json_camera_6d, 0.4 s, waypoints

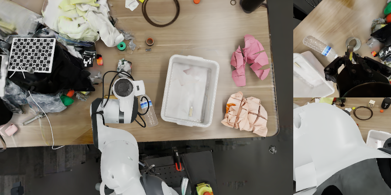R -109 -23 1220, -7 5 100, -83 -56 -3, 25. Camera 1352, 0 -10 -100
{"arm": {"position": [-0.109, -0.023, 1.220], "rotation": [-0.557, 0.827, -0.077, -0.828, -0.561, -0.030], "gripper": 0.025}}

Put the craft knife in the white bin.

{"arm": {"position": [0.061, -0.055, 1.214], "rotation": [-0.285, 0.954, -0.087, -0.955, -0.291, -0.061], "gripper": 0.000}}
